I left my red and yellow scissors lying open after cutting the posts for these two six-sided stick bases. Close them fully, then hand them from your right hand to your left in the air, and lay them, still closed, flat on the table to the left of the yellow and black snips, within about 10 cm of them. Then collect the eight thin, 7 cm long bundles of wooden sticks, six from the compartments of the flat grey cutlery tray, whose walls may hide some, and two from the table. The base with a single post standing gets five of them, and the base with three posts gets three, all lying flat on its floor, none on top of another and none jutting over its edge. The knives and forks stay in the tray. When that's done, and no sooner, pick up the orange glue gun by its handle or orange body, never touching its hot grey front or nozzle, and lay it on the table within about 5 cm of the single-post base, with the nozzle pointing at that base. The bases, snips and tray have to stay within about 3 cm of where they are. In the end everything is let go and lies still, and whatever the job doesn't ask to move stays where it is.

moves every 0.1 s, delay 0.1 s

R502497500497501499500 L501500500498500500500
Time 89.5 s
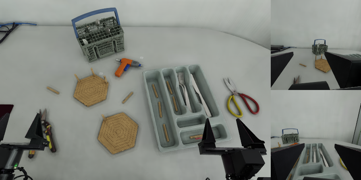C562 R567612287501505600600498499089 L419608289503501600600498497088

R504492501495502498500 L503500500496501500500
R508483504489503495500 L505500501493502500500
R513478506484504493500 L506500502490503501500
R518473514479505492500 L508501502486504501500
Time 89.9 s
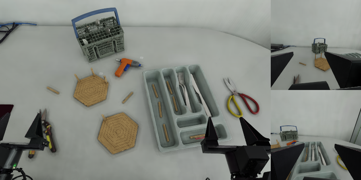C562 R569608288505519598600491497089 L420608289504508600600498496088

R521470521476505492500 L510501503483505501500
R524474531474504493500 L514500504479507502500
R527478537473503494500 L515500504476507503500
R532489543472502496500 L517501505475508503500
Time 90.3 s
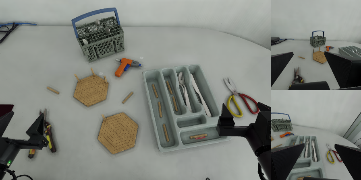C562 R578599297513550586598479497089 L424608290509534594600499490088

R535495547473501498500 L517501506474508504500
R540508548473501499500 L516503507473508505500
R542516548473500500500 L517502507474508505500
R546529545473499502500 L518504507474508505500
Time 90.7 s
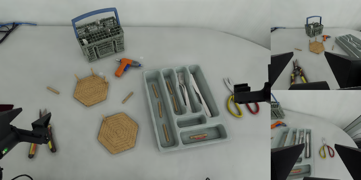C562 R592601313514577562597477507089 L429609291514563576598501481088

R548536544474499504500 L518505507474508506500
R549548536475499506500 L518506507474508506500
R548555531476498507500 L517506507475508507500
R544563520479499508500 L516507506478507506500
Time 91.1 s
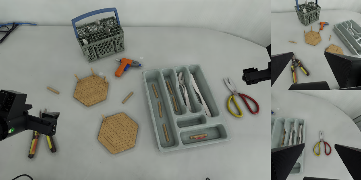C562 R610617326506594533598487517089 L435610293514585550596501471088

R539566514482499508500 L515507505481507506500
R527562506487500506500 L512506504484506505500
R518556503491500504500 L510505504487504504500
R507539500496500502500 L508504502491503503500
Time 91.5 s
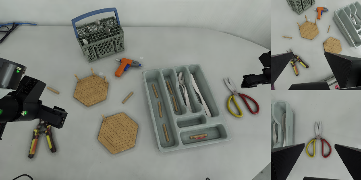C562 R621641328497599514598500520089 L439612294511595530593500464088

R503525501 L506503501493503502500
R501510499 L504502500496502501500
R501503499 L503501500
L502501499
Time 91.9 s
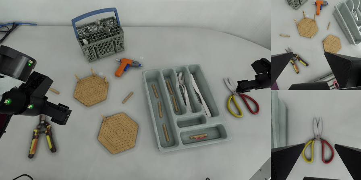C562 R621647329497599513598500520089 L440613295510596525593500462088

R502498500 L502501499
R502498500 L502501499
R502498500
R502499500
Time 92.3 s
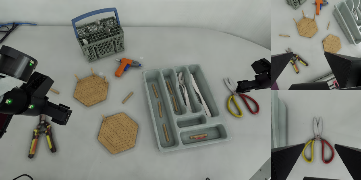C562 R621647329497599513598500520089 L441613294510597524592500462088

hold
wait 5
R497504507497500500490
R494509514494500499490
R488521526490500498476
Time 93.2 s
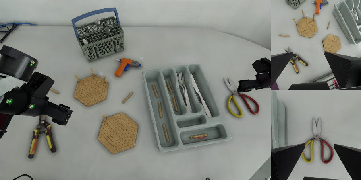C562 R622647331498599511598500518080 L441613294510597524592500462088

R482530535488499498480
R486534528492499499487
R493533517497499500500
R498524506
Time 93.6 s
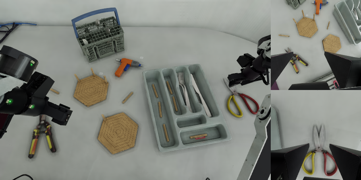C562 R617658340499600500598501519059 L441613294510597524592500462088

R500515501
R499506501
R499503499
R499502499499500500460
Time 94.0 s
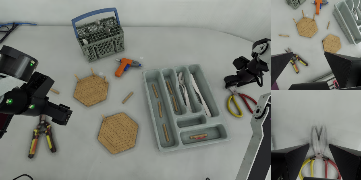C562 R618661341499600501598500519059 L441613294510597524592500462088

R499502500499500500460
R499502499499500500460
R498503499499500500473
R498502499499500500473
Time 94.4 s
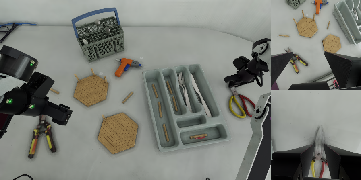C562 R618661341500600501598500519028 L441613294510597524592500462088

R499502499499500500473
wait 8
R500490499
R500480499
R496459492
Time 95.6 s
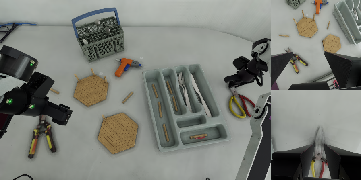C562 R617661339499600497598502519028 L441613294510597524592500462088

R495440488503500499490
R495438489504500499490
R496448492504500499490
R498471496503500499490
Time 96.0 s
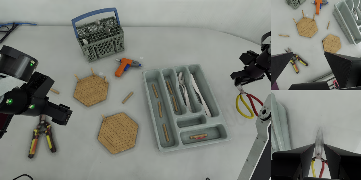C562 R615644335499600498598501519028 L441613294510597524592500462088

R499485500
R500490502
R500491502
R500491502
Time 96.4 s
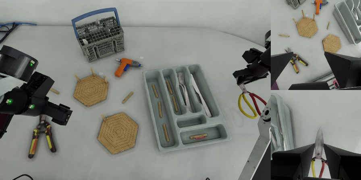C562 R615643334499600497598501519028 L441613294510597524592500462088

R500490502503500500490
R500491502
R500495502
hold
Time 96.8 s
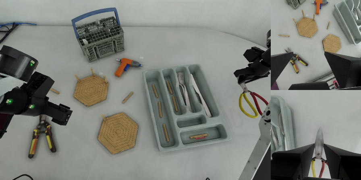C562 R615640334500600499598501519028 L441613294510597524592500462088

hold
hold
R491498498499504500490 L503500501500501500500
R482496497499507500490 L505499502500503500500
R461489494498513501490 L511499505501507500495
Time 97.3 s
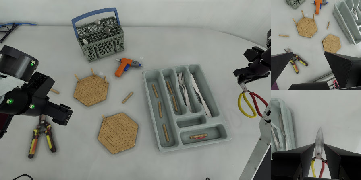C562 R612640334499600499599501513028 L441613295510597524592500460088

R445484491497518502490 L516499507501509499495
R433483489496520502490 L524498509501513498492
R429485487496522502490 L529497512502515498494
R428490485495522503490 L534497514502517498490
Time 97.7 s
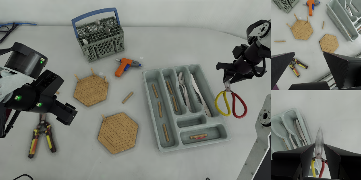C562 R589635331496600495598503480028 L449612297515596523584500446079

R429493485495522503490 L537497515502519497493
R430495486496523503490 L538498516502520497490
R429495486496523503490 L537498516502519498493
R429495487496522503490 L537498515502519498490
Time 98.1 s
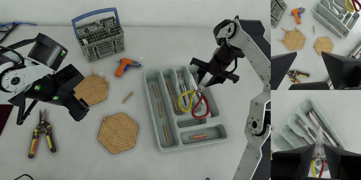C562 R562633326489599491584504445028 L463611302523595520566500425066

R429495487496522503490 L538497515502519497493
R429495487496522503490 L535498514501518498491
R429495487496522503490 L532498514501517498494
R432496488497521503490 L527500511500513498493
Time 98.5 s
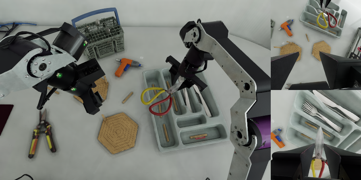C562 R534632322483598489558502419028 L476609307530594516545501411054

R435496489497520503490 L522500509501510499495
R452496492498514502490 L515500506500508499500
R466497496500509502490 L511500503500506499500
R483499500500505501490 L506500502
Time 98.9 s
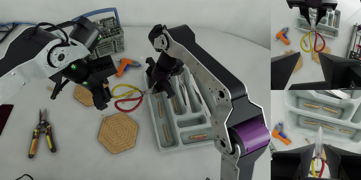C562 R515631318479597490538499408028 L482609309533593513535501406050

R493499501 L503500500
R498499501
hold
hold
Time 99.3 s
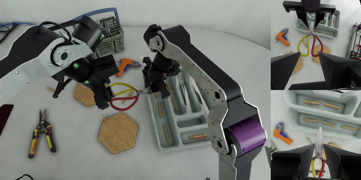C562 R513631319478597491537500407028 L483609309533593513534501406050

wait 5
L502506501
L504513502
L509526504499502500500
L512538504498503500500
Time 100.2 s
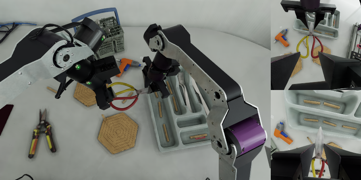C562 R513631319478597491537500407028 L485612310534593513533501405050

L511537504
L508531502
L506520502
L505513501
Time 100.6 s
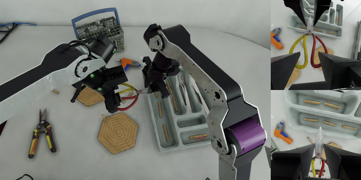C562 R513631319478597491537500407028 L488624311534593510530500405050

L503507501
L501503501
L500502501501499500460
L500501501501499500460
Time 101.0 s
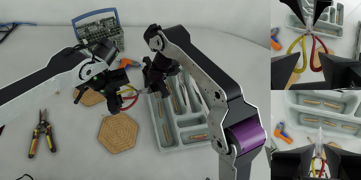C562 R513631319478597491537500407028 L489625311534593511530500405035

L500501500500499500464
L500501500500500500465
L500501500500500500466
L500500500500500500466
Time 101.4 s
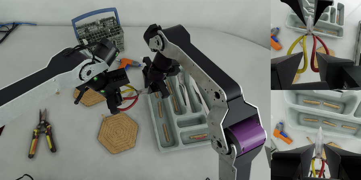C562 R513631319478597491537500407028 L489625311534593511530500405035

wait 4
R500500500500500500522
R500500500500500500522
R500500500500500500518
hold
L500498501
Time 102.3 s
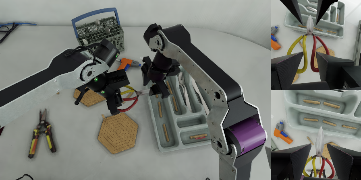C562 R513630319477597491537500407048 L489626311534594510531499405035

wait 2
R504492498
R508482497
R519481491 L490501497501496499490
R529486487502502500500 L480502494501493499490
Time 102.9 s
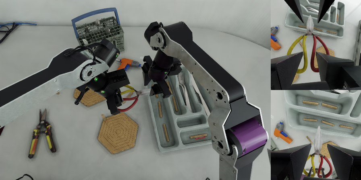C562 R515626318477597491538500407048 L489626311534593511532500405035

R544502475501505500491 L459505485502487499490
R553515466500506499491 L443507481503482498490
R561522458498507499487 L430508476504479499490
R561523457499507499491 L427508474504478499490
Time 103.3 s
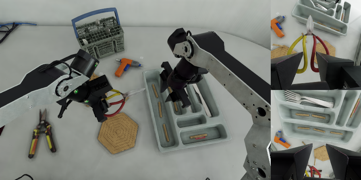C562 R533629307477597493531501405037 L470629305533592520551500414035

R561523457499508499488 L427508474505477498490
R561523457499508499492 L427508474505477498490
R558523459500508499489 L428509474505477498490
R556522461500508499492 L428509474505476498490
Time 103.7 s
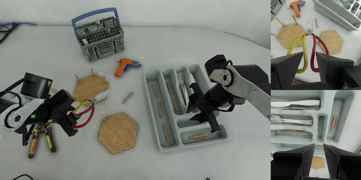C562 R556638291477597495522501402022 L442633296527590533574503433035

R541517470499506499493 L429509474505476497490
R528512479499504499500 L429509475505476497490
R513506490 L429509475504476498490
R506503495 L429510473503475498490
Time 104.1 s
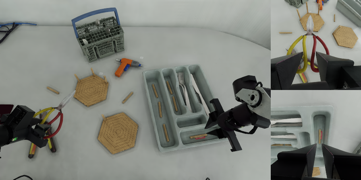C562 R568642282477597496516499401016 L415636287518587546591504458035

R502501499 L429511473503475497490
L428513472503474496490
L440521476501478496490
L452528480501482497490
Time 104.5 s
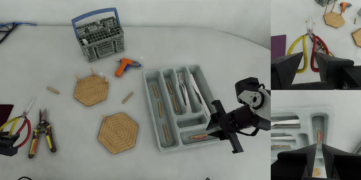C562 R568642282477597496516500401016 L388640279503584554599504488035

L476536489500491497490
L493543493499496497490
L503539497499500497490
L505534497499500497490
